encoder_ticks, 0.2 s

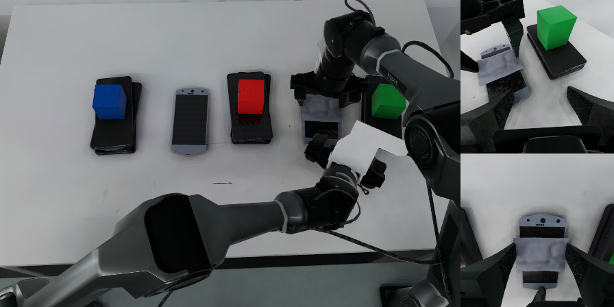R joints 15 123 -89 -3 60 21, 405 -192 22, 4 -2 -100, -9 -100 1, 81. L joints -73 137 -104 62 35 -88, 291 -227 23, 66 -35 -67, -48 -88 -1, 93. Camera -13 11 728, 40 -2 -92, -2 -100 1
2223,3445,1041,2011,2732,2282,81,1222,3606,870,2755,2442,1051,93

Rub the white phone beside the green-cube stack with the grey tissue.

2204,3495,922,2013,2788,2263,77,1221,3626,872,2733,2441,1054,94
